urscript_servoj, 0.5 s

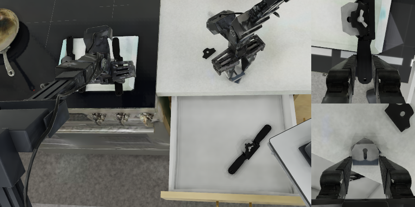R joints 4 33 32 1 23 -2, 323 -274 27, -2 0 -100, 6 -100 0, 44. L joints -30 41 3 9 30 -15, 452 60 70, 26 -9 -96, -33 -94 0, 24. Camera 2 3 850, 39 -2 -92, -42 -90 -16
servoj([0.0633, 0.5817, 0.5634, 0.0110, 0.4087, -0.0338]) # right
rq_move(84) # right
servoj([-0.5176, 0.7149, 0.0493, 0.1533, 0.5171, -0.2593]) # left
rq_move(163) # left

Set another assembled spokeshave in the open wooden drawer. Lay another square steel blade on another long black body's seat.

servoj([0.0655, 0.5623, 0.5685, 0.0120, 0.4046, -0.0383]) # right
rq_move(98) # right
rq_move(208) # left
